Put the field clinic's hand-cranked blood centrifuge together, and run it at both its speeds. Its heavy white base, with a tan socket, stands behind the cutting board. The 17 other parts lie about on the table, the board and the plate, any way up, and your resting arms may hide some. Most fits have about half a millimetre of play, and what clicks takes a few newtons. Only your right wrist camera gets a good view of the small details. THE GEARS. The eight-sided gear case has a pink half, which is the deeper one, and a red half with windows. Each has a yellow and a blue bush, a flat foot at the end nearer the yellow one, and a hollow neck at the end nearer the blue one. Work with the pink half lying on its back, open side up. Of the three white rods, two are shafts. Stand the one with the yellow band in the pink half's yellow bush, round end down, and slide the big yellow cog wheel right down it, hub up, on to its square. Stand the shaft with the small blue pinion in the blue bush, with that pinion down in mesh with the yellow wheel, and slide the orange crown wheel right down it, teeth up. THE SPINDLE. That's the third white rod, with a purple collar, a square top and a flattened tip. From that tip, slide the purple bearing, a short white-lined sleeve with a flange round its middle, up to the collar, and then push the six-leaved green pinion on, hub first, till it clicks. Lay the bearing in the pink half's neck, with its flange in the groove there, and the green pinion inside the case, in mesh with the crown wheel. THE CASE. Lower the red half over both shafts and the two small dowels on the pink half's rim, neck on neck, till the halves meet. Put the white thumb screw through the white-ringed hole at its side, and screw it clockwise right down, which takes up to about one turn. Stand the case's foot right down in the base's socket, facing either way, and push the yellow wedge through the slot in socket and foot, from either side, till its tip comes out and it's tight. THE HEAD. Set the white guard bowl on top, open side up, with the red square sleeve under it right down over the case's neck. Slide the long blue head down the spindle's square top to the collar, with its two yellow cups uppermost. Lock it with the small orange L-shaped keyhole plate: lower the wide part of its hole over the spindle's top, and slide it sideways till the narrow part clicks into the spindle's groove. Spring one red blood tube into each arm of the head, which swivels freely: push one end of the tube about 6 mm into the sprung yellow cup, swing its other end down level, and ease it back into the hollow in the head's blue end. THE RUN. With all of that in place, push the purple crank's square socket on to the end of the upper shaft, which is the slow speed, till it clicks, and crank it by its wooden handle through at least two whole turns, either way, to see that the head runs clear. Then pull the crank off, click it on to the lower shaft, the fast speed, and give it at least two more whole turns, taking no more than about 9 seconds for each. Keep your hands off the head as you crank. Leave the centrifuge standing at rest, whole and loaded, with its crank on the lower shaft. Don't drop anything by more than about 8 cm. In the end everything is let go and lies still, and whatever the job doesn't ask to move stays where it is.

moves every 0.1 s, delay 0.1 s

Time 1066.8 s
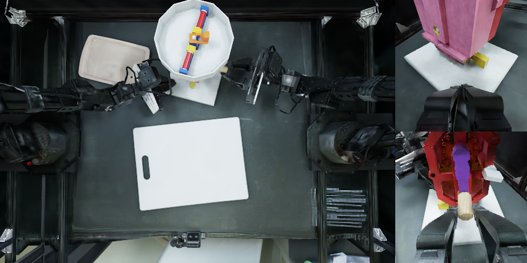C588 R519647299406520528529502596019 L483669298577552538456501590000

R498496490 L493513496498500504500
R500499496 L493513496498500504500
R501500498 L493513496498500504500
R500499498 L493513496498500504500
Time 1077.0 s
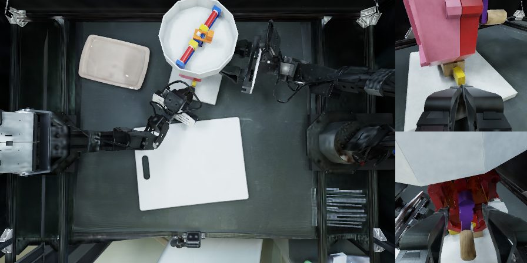C588 R512636304404514524526519595042 L498669293553537576418501557000

R497505498 L496506501
R497505498500499499460 L496510501
R497505497500499499460 L496512500
R498505498500499499473 L496513500
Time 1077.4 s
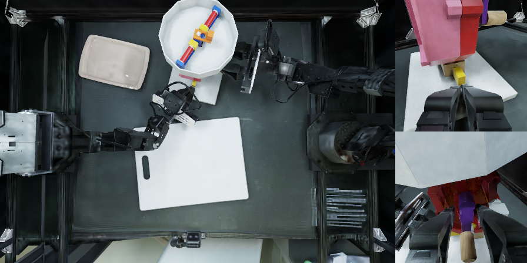C588 R512636304404514524526519595023 L498669293553535577417502556000

R498505498500499499484 L496514500
R498505497500499499484 L496514500499499503500
R498505497499499499484 L496514500499499503500
R498505497 L496514500498500504500
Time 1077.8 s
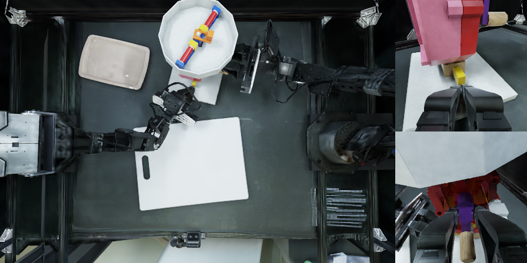C588 R512636304404514524526519595018 L498669293553534578417503556000

R498505497 L496513500498500504500
R498505497 L496514500498500504500
R498505497 L496514500498500504500
R498505497 L496514501498500503500
R498505497 L496514500498500504500
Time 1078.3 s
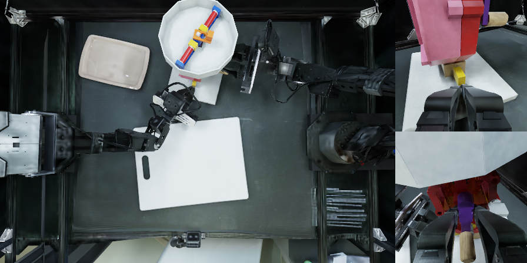C588 R512636304404514524526519595018 L498669293553534578417503555000

R498505497 L496514500498500504500
R498505497 L496514500498500504500
R498505498 L496514500498501504500
R499505498 L496514500498501504500
R499504497 L496514500499501504500
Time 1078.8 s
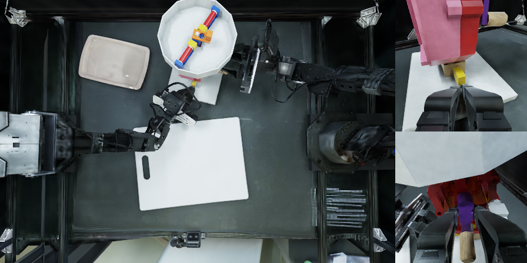C588 R511636304404514524526519595018 L498669293553534578417503555000

R500504497 L496514501498500504500
R500504497 L496514500498500504500
R499503497 L496514500499501504500
R500504497 L496514500499501504500
R500504497 L496514500498501504500
R500504497 L496514500498501504500
R500504497 L496514500498500504500
R500504497 L496514500499501504500
R499503497 L496514500499501504500
R499503497 L496512500499501503500
R500504497 L496510499499500503500
R499503497 L497505498
R499503497 L498500497500500501500
R500504497 L497498495
R500504497 L498495491
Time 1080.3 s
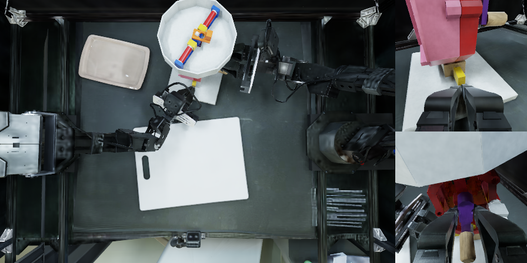C588 R511636304404514524526519595017 L498669293552534578416503555000

R498504494500498499490 L496495485
R497504491 L496495479
R495505487500496499490 L496494478
R494505483500494498490 L496493480
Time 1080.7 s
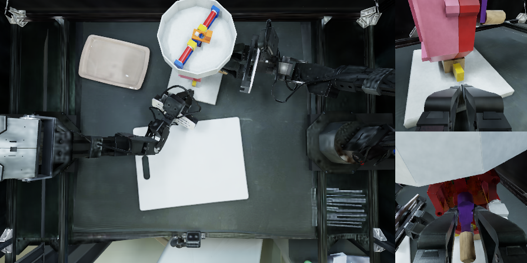C588 R511636304404513523526519595017 L497669289551535578416503554000

R493504480501493498490 L497494488
R492505477501493498490 L498493493
R491505474501492498490 L498494495
R490505471501492498490 L498494496
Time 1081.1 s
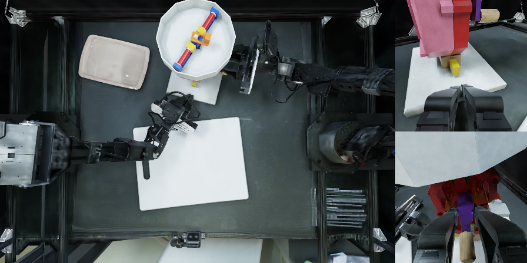C588 R511636303403513522525519595017 L497669286551535578416503554000

R490505468501492498490 L498494496
R490505464501492498490 L498494495
R490505462500492498490 L499494495
R490505461500491498490 L499494495
R490504462500490499490 L499494495
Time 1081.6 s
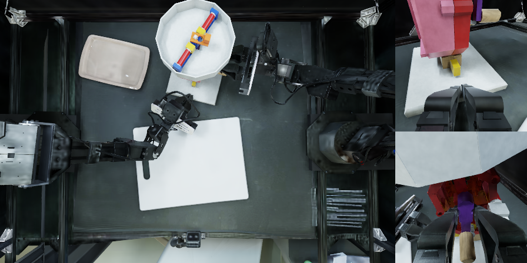C588 R511636303404514524526518595017 L496669287551536578416503554000

R491504465501490499490 L499494495
R493504472500493499490 L499494495
R495504478500494499490 L499494495
R495504479500494499490 L499494495
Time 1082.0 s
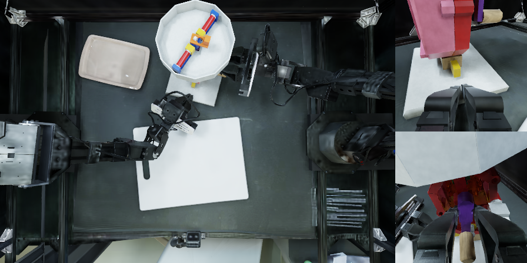C588 R511636302404514524526519595017 L496668286551535578416503554000

R496504482500495499490 L499496496
R497503485500496499490 L499498498
R498503488500497499490
R499503490
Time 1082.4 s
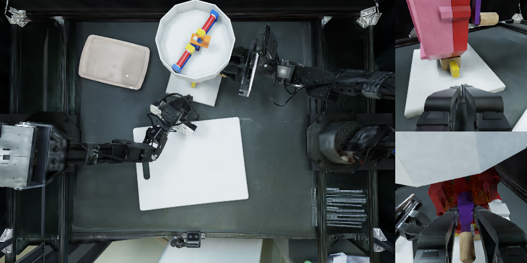C588 R511636302404514524526519594017 L496667285552535578416502555000

R500503492500498499490
R501503495499499499490
R502503497499500499490
R502504496
R501503496
R501503495
R502503496
R502503495
R502503496
R501503496
R501503495
R502503496
R502503496
R501503495
R502503495
R502503496
R501503496
R502503496
R502503496
R501503495
R501503495
R502503495
R502503495
R501502496
R501503496 L500501502
R502503496 L501501504
R501503496 L501502508499501501500
R501503496 L501503513499501502500
R501503496 L500504517
R501503497 L500504516499500501500
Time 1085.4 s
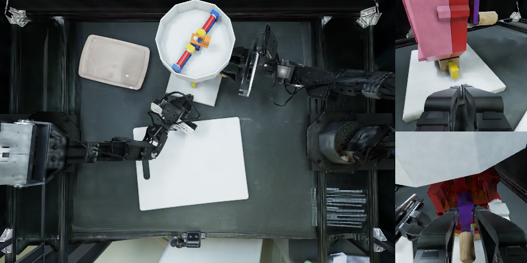C588 R511636302404514524526519594017 L497668287553536577417501556000

R501503497 L501504513
R501503497 L501505511
R500503497 L500507508
R500502497 L500509506
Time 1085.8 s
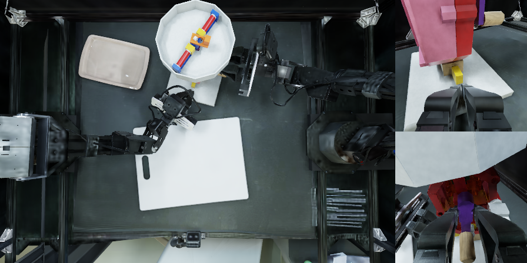C588 R511636302404514524526519594017 L497668290554536576418501557000

R500502498 L499512505
R501502498500500500490 L500513505
R501502498 L500514505
R502503498 L499515504
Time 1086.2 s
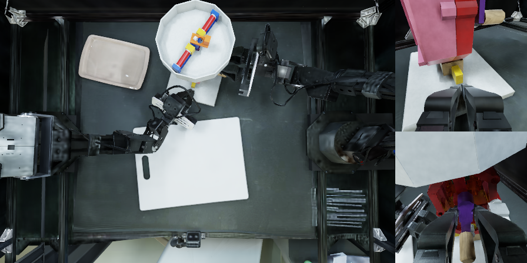C588 R511636302404513524526520594017 L498669291554534577418501558000

R506502496 L498514504498498502500
R510503495 L497515504498498502500
R513502495 L496514504497498502500
R514501495 L496514504497499502500
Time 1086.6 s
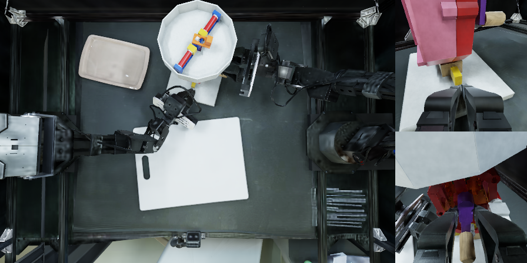C588 R512636302404513524527520594017 L498669291555534577418501558000

R515500494 L496514504498499502500
R515501494 L496515504497498502500
R517502494 L495515504497498503500
R520505493 L495515504497498503500
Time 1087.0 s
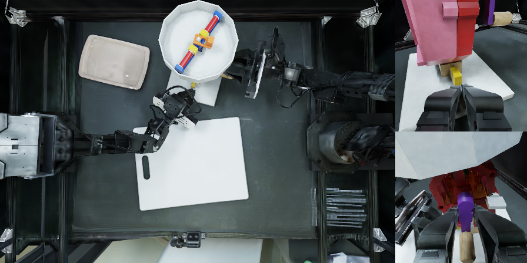C588 R516637300404514524526520594017 L498669291555534577418501558000

R520510495502500499490 L495515503497498503500
R519511500505501500490 L496515504497498502500
R515519502507502499490 L496515504497498502500
R511524504507502499490 L495515504498498503500
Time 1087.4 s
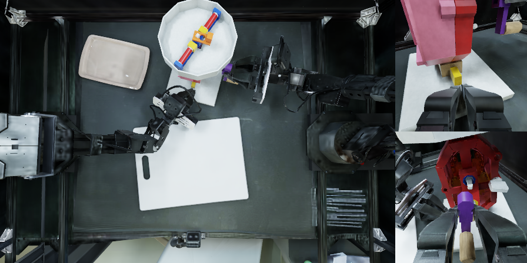C588 R520641298404515523525516596017 L498669291555534577418501558000

R508517504505502499490 L495514504498498503500
R507515505504502499490 L495515503497498503500
R507514505504502499490 L495515503498498503500
R507514505504502499490 L495515503498498503500
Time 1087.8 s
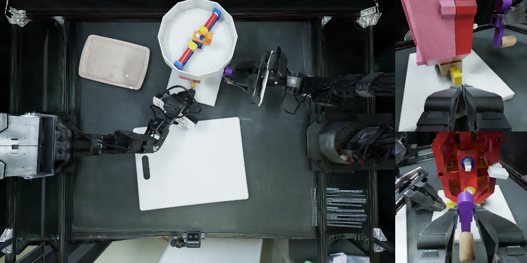C588 R522649298404515523525508596017 L498669291555534577418502558000

R507511505504502500490 L496515503498499503500
R506506505502502500490 L496514503497499502500
R506505504502502500490 L496514503497499502500
R506505505503502500490 L495514504498498503500
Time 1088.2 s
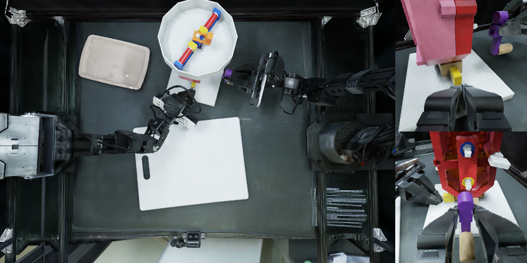C588 R522652298404515524525505597017 L499669291555534577418502558000

R505506505503502500490 L495514503498498503500
R505506505502502500490 L495514504497498502500
R505504505 L495514504497498502500
R504501505 L495514503498498503500
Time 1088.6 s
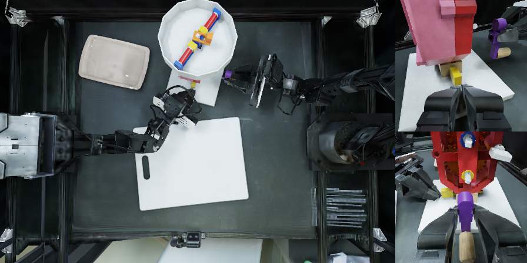C588 R523656298404516524525503597017 L499669291555534577418502558000

R504499505 L495514503498499503500
R504497505 L495514503498498502500
R504497505 L495514503497498502500
R504497505 L495514503498498503500
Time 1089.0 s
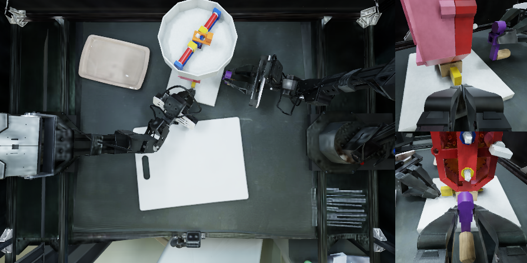C588 R523656298404516525525503597017 L499669291555534577418502558000

R504497505 L495514503498498503500
R504497505 L495514503497498502500
R504497505 L495515503497498503500
R503497504 L495515503498499503500
R503497504 L495515503497498503500
R504497505 L495515503497498503500
R504497505 L495515503497499503500
R503497504 L495514503498499503500
R503496505499501501490 L495514503498499503500
R503495506496502502490 L495514503498498502500
R501492506490502503490 L495514503498498502500
R499489507485502505490 L495515503498499503500
R498485508483501506490 L495514503497499503500
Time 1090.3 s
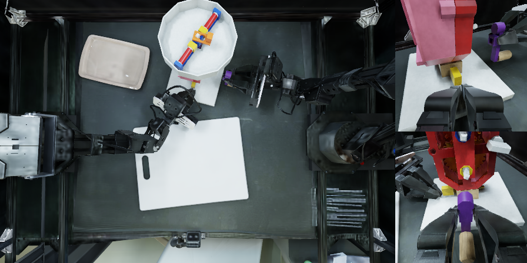C588 R522656298404518523526516595017 L499669291555534577418501557000

R498484509482501507490 L495514503497499503500
R498484509482501507490 L495514503497498503500
R498484509483501506490 L495514503498498502500
R497485509486501506490 L495514503498499502500
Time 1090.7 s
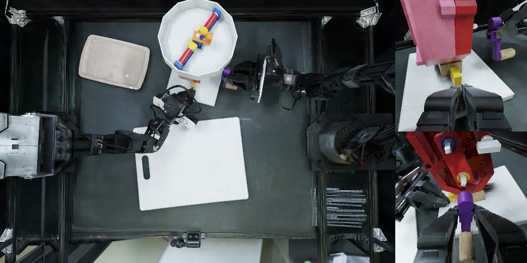C588 R521654299403517519524539589017 L499669291555534577418502558000

R496486508488501505490 L495514503498499503500
R495488508493501504490 L495515503498499503500
R495488509497502503490 L495514503498498503500
R496489508500502503490 L495514503497498502500
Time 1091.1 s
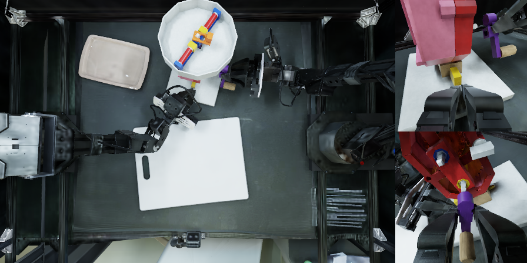C588 R519652300403517516523554581017 L499669291555534577418502558000

R495490506 L495515503497499503500
R495491506 L495515503498499503500
R496492504 L495515503498498503500
R498493503 L495514503497498503500
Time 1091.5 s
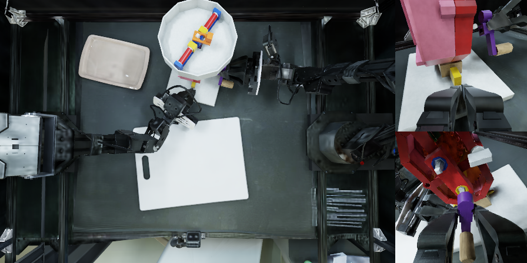C588 R518651302403516517523554581017 L499669291555534577418502558000

R499494503 L495515503498498503500
R499494503 L495515503497498503500
R500495503 L494515503497498503500
R500494503 L495515503498499503500
R500495503 L495515503498499503500
R500494503 L494515503498498503500
R500495503 L495515503497498503500
R500495502 L495515503498499503500
R500495503 L495515503498499503500
R500495503 L494515503497498503500
R500494502 L495515503497498503500
R500494502 L495515503498499503500
R500494503 L495515503498499503500
R500494503 L494515503498498503500
R500493503502500503490 L495515503497498503500
R500492504502500503490 L495515503498499503500
R500493504502501503490 L495515503498499503500
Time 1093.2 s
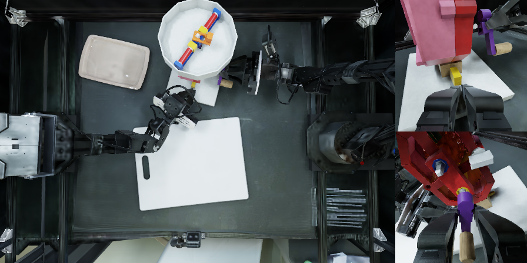C588 R517651302403515517522554581017 L499669291555534577418502558000

R499494504 L494515503498498503500
R499494504502501501490 L495515503497498503500
R499495504 L495515503498499503500
R499495503 L495515503498499503500
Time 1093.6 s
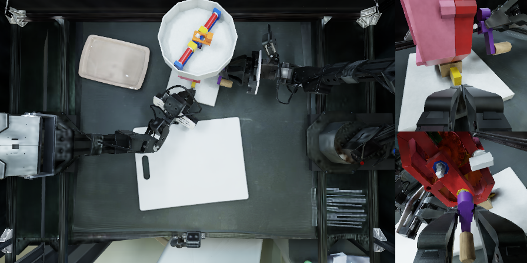C588 R517651302403515517522554581017 L499669291555534577418502558000

R499494503 L494515503498498503500
R499493502 L495515503497498503500
R499494502 L495515503498499503500
R500494502 L495515503498499503500
R500494502 L494515503497498503500
R500494502 L495515503497498503500
R500494502 L495515503498499503500
R500495502 L495515503498499503500
R500494502 L494515503497498503500
R500494502 L495515503497498503500
R500494502 L495515503498499503500
R500494502 L495515503498499503500
R500495502 L494515503498498503500
R500494502 L495515503497498503500
R500494502 L495515503498499503500
R500494502 L495515503498499503500
R500493502 L494515503498498503500
R499492502501500502490 L494515503497498503500
R499492502 L495515503498499503500
R499491502501500503490 L495515503498499503500
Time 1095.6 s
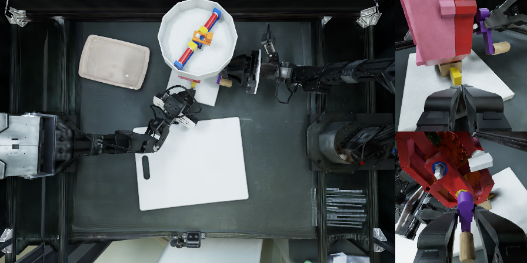C588 R517651302403515517522554581017 L499669291555534577418502558000

R499491502502500503490 L494515503497498503500
R499492502502500503490 L495515503497498503500
R499492502 L495515503498499503500
R500493502 L495515503498499503500
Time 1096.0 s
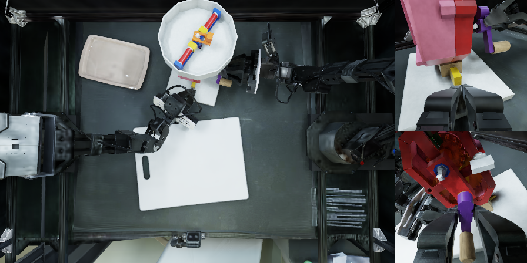C588 R516650302402513517521555581017 L499669291555534577418502558000

R500494502 L494515503498498503500
R500494502 L495515503497498503500
R500494502 L495515503498499503500
R500494502 L495515503498499503500
R500494502 L494515503497498503500
R500495502 L495515503497498503500
R500496502 L495515503498499503500
R500496501 L495515503498499503500
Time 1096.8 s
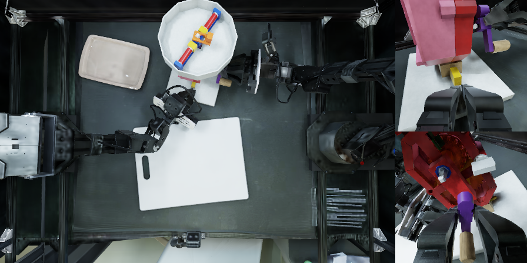C588 R516649302402513517521554581017 L499669291555534577418502558000

R500497501 L494515503498498503500
R500497501 L495515503497498503500
R500497501 L495515503498499503500
R500497501 L495515503498499503500
R501497502 L494515503498498503500
R501497502 L495515503497498503500
R500497501 L495515503498499503500
R500497501 L495515503498499503500
R500497501 L494515503497498503500
R500497501 L495515503497498503500
R500497501 L495515503498499503500
R500498501 L495515503498499503500
L494515503497498503500
R499499501 L495515503497498503500
R498499501 L495515503498499503500
R498500502 L495515503498499503500
R497501502 L494515503498498503500
R496501502499500500490 L495515503497498503500
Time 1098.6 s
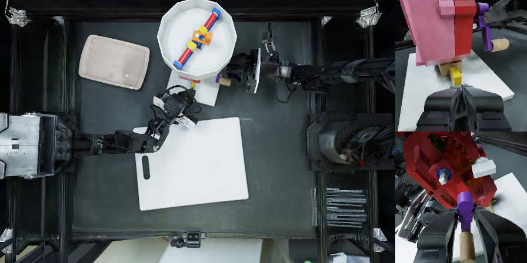C588 R516649303402512517520554582017 L499669291555534577418502558000

R494502502 L495515503498499503500
R493502503500500499490 L495515503498499503500
R491502503502500498490 L494515503497498503500
R489502503503500497490 L494514503497498503500
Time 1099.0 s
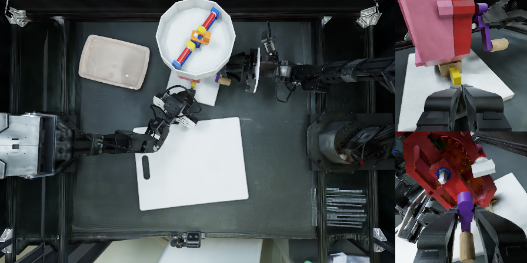C588 R515649303402513516521553582017 L499669291555534577418502557000

R490501504501501498490 L495515503498499503500
R490500504499501500490 L495515503498499503500
R492500503498501500490 L494515503497498503500
R493501503497501500490 L495515503497498503500
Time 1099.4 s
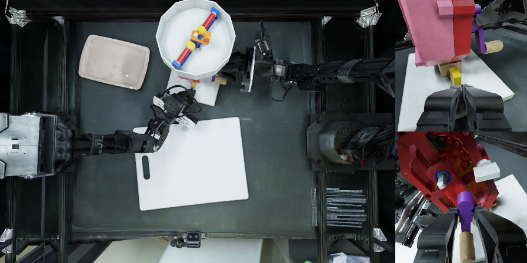C588 R512649304402515517522551583017 L499669291555534577418502557000

R495500503 L495515503498499503500
R497500502 L495515503498499503500
R498500502 L495514503497498503500
R498501502 L494515502497498503500
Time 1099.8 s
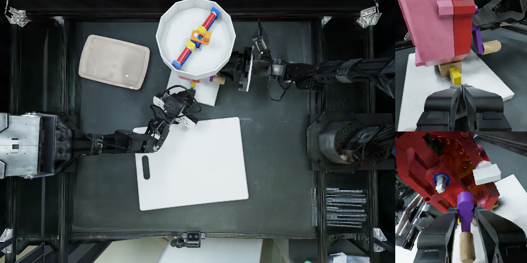C588 R511649304403515517522553582017 L499669291555534577418502557000

R498501502 L495515503498499503500
R498501502 L495514503498499503500
R498500502 L495515503498499503500
R498501502 L494515503497498503500
L495515503497498503500
L495515503498499503500
L495514503498499503500
L495515503498499503500
L495515503497498503500
L495515502497499503500
L495514503498499503500
R500500501 L495515503498499503500
R501499500 L495514503498499502500
R502499500500500500514 L495514503498498502500
R503500500 L495515502498498503500
R503500500500500500532 L495514502498499503500
R502500499500500500522 L494515503497498503500
R502501499500500500512 L495515502497499503500
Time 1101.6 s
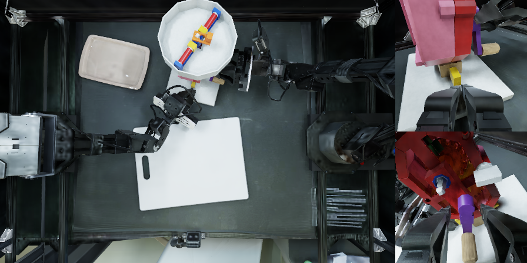C588 R511649304403515517522553582044 L499669291555534577418502558000

R502501499 L495514502497499503500
R503501499 L495514502497499503500
R503502499 L495514502498498503500
R503502500 L495514503498498503500
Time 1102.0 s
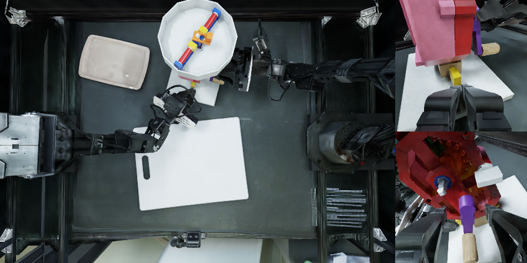C588 R511649304402514516522553582050 L499669291555534577418502558000

R504503499501501499500 L495515502498499503500
R505504498502501498500 L495515502498499503500
R510509493508500496500 L495515502498499503500
R515514488514500493500 L494515502498498503500
R515516487518500492500 L494515502498498503500
